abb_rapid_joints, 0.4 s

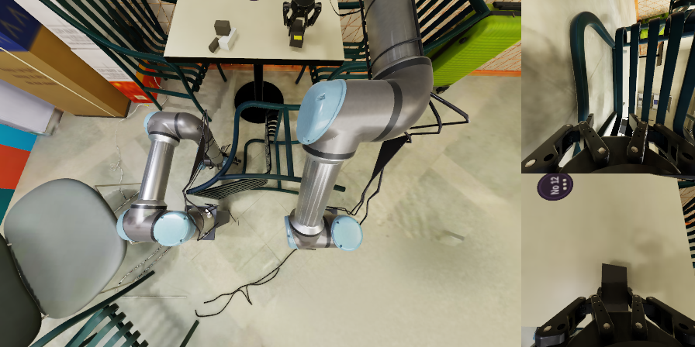R joints 93 -50 43 -93 -90 -177, 801 -135 790, 17 1 -99, -1 -100 -1, 52. L joints 88 0 96 -163 -153 -159, 428 184 122, -20 -89 -42, -3 -42 91, 75. Camera 76 -3 1250, 23 1 -97, 2 -100 -1
T_ROB_R: MoveAbsJ [92.6,-50.0,43.4,-93.2,-90.2,-177.1], vmax, fine, tool0;
T_ROB_R: g_MoveTo 51.7;
T_ROB_L: MoveAbsJ [88.4,0.1,95.9,-163.3,-153.1,-158.8], vmax, fine, tool0;
T_ROB_L: g_MoveTo 75.0;

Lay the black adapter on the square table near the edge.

T_ROB_R: MoveAbsJ [92.7,-50.4,45.1,-94.6,-90.2,-177.1], vmax, fine, tool0;
T_ROB_R: g_MoveTo 10.9;
T_ROB_L: g_MoveTo 74.7;
